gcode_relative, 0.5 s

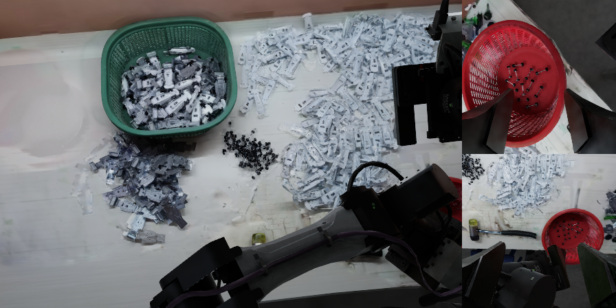R 277 -286 319, 49 0 -87, 2 -100 1, 87. L 136 -335 114, -35 -71 -61, -67 64 -37, 61. Camera -6 26 963, 39 -4 -92, -11 -99 0

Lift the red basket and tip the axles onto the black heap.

T2 G91 G1 X-14.0 Y15.5 Z-20.8 A0.3 B0.1 C0.0 S60.2
